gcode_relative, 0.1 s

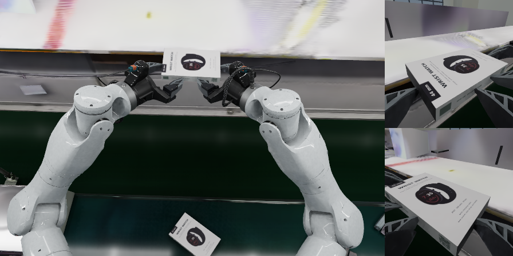R 587 -70 514, 77 57 -30, 60 -80 2, 75. L 589 48 515, 75 -59 -29, -62 -78 -1, 75. Camera 38 -24 1100, 54 1 -84, 3 -100 1

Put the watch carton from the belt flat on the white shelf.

T1 G91 G1 X19.4 Y-0.2 Z2.2 A-0.1 B-0.3 C0.0 S72.2
T2 G91 G1 X19.2 Y0.1 Z2.0 A-0.2 B-0.4 C0.1 S71.6
